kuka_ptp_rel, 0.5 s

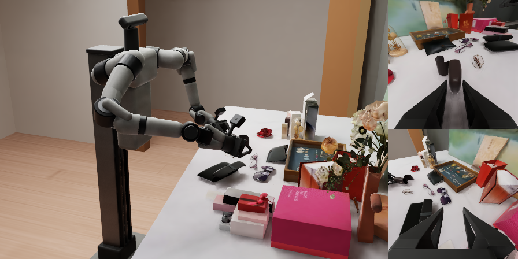R joints -22 61 -29 -111 44 12 -34, 563 -131 181, 46 78 -43, 86 -51 0, 41. L joints 5 90 -54 -101 49 -56 -6, 351 321 39, 83 -49 -28, -51 -86 0, 31. Torso joints 598. Base. Camera 974 -1627 818, -36 87 -34, 93 38 0

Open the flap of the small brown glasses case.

R: GRIP(41.2)
L: PTP_REL {A1 0.55, A2 -0.71, A3 0.40, A4 0.71, A5 0.26, A6 -0.05, A7 -0.34}
L: GRIP(25.0)
